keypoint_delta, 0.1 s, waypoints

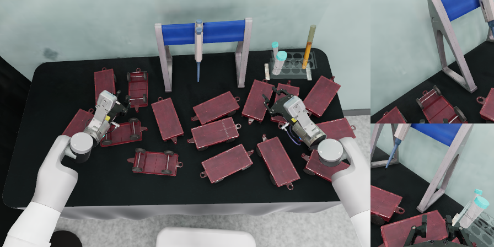R 226 767 427, -47 20 86, 79 -34 51, 32. L -276 790 450, 29 37 88, 85 33 -42, 32. Camera 886, -6 92 40, 100 7 0

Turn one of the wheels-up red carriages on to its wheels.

R501498501497504494488507493 L489497502493506498501510495
